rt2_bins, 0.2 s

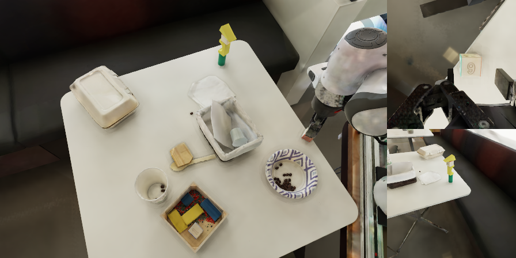R 267 -145 63, -11 3 -99, 27 96 0, 56. Camera 518 292 755, 14 -43 -89, -96 -28 -1

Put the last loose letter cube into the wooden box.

0 126 129 118 128 128 128 93
